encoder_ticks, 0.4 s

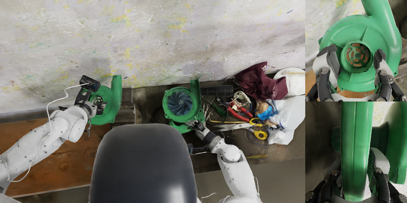R joints -94 -59 81 -81 -153 19 -37, 423 -209 71, 74 67 -11, 10 5 99, 38. L joints 32 -30 -34 -124 28 30 -59, 465 179 274, 65 -22 -73, -42 -90 -11, 63. Camera 56 -31 1208, 39 -2 -92, -6 -100 -1
984,1379,2967,1132,309,2259,1632,38,2416,1703,1666,635,2367,2393,1377,63

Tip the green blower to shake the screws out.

984,1379,2967,1132,309,2259,1632,0,2419,1715,1660,632,2364,2388,1384,21
